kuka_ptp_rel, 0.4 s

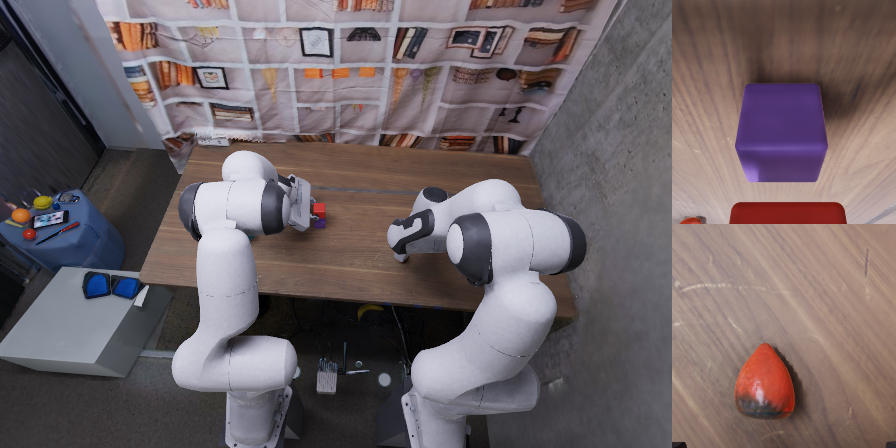R joints -2 15 8 -143 -1 158 -1, 464 -197 88, -1 3 -100, 79 -61 -2, 77. L joints 4 36 -3 -112 -68 125 5, 593 143 82, 6 -78 -62, 100 8 0, 41. Camera -170 44 1137, 56 2 -83, 6 -100 2

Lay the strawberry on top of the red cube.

R: PTP_REL {A1 0.16, A2 0.10, A3 -0.10, A4 0.05, A5 -0.12, A6 0.19, A7 0.21}
R: GRIP(77.7)
L: PTP_REL {A1 -0.13, A2 -0.09, A3 0.03, A4 -0.29, A5 -0.41, A6 0.16, A7 0.44}
L: GRIP(30.6)
